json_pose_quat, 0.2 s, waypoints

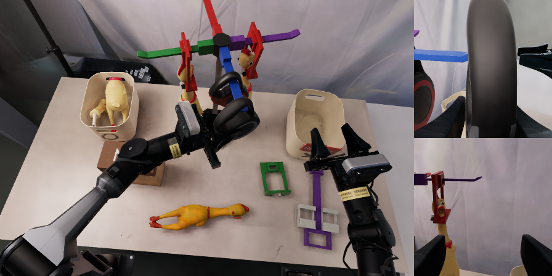R 337 -264 411, 97 24 6, 24 -97 1, 68. L 336 -34 405, 43 -90 2, -90 -43 0, 36. Camera 53 10 902, 44 2 -90, 9 -100 2
{"right": {"position": [0.337, -0.264, 0.411], "rotation": [0.085, -0.679, -0.087, -0.723], "gripper": 0.068}, "left": {"position": [0.336, -0.034, 0.405], "rotation": [0.381, 0.592, -0.375, 0.603], "gripper": 0.036}}

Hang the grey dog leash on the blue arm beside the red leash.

{"right": {"position": [0.337, -0.263, 0.411], "rotation": [0.086, -0.680, -0.088, -0.723], "gripper": 0.067}, "left": {"position": [0.356, -0.030, 0.394], "rotation": [0.370, 0.600, -0.372, 0.605], "gripper": 0.000}}
